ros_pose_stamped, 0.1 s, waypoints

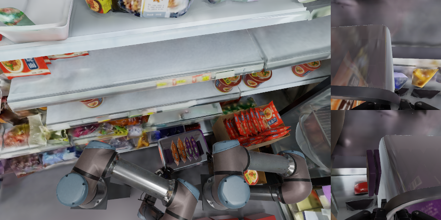R 290 -397 451, 61 43 -67, -39 90 21, 11. L 187 -54 446, 75 6 -66, -16 98 -9, 9. Camera -11 -29 1934, 41 -1 -91, 1 -100 2
right_pose: {position: {x: 0.2898, y: -0.3973, z: 0.4506}, orientation: {x: -0.145, y: 0.902, z: 0.177, w: 0.365}}
right_gripper: {position: 0.0106}
left_pose: {position: {x: 0.1873, y: -0.0538, z: 0.4464}, orientation: {x: -0.091, y: 0.906, z: -0.009, w: 0.414}}
left_gripper: {position: 0.0086}

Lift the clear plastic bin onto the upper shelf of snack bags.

right_pose: {position: {x: 0.2938, y: -0.4032, z: 0.4789}, orientation: {x: -0.152, y: 0.901, z: 0.181, w: 0.364}}
right_gripper: {position: 0.0000}
left_pose: {position: {x: 0.2012, y: -0.0586, z: 0.4767}, orientation: {x: -0.102, y: 0.904, z: -0.008, w: 0.414}}
left_gripper: {position: 0.0002}
